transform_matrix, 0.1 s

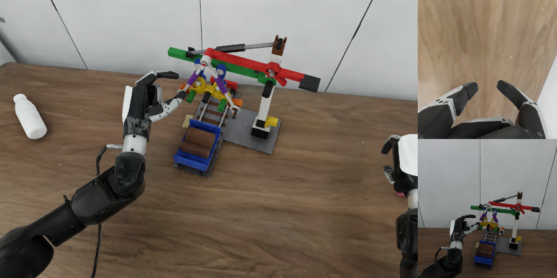R 514 -401 92, 34 -11 -93, 94 9 33, 25, tips -9 133 178, -6 178 172, -12 129 110, -34 125 105, -51 127 109. L 593 74 187, 45 -87 21, 82 49 30, 29, tips 53 131 170, 49 181 163, 41 132 105, 62 128 97, 78 128 96. Camera 170 -50 759, 46 6 -88, 12 -99 -1
right matrix: -0.043 0.941 0.337 0.514 0.990 0.087 -0.114 -0.401 -0.137 0.328 -0.935 0.092; gripper: 0.025; thumb: -0.009 0.133 0.178; index: -0.006 0.178 0.172; middle: -0.012 0.129 0.110; ring: -0.034 0.125 0.105; little: -0.051 0.127 0.109
left matrix: 0.365 0.816 0.449 0.593 -0.032 0.493 -0.869 0.074 -0.931 0.303 0.206 0.187; gripper: 0.029; thumb: 0.053 0.131 0.170; index: 0.049 0.181 0.163; middle: 0.041 0.132 0.105; ring: 0.062 0.128 0.097; little: 0.078 0.128 0.096

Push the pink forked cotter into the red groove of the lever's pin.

right matrix: -0.003 0.971 0.239 0.503 0.985 0.044 -0.164 -0.422 -0.170 0.235 -0.957 0.080; gripper: 0.030; index: -0.005 0.177 0.172
left matrix: 0.419 0.800 0.429 0.581 -0.015 0.479 -0.878 0.089 -0.908 0.361 0.213 0.205; gripper: 0.035
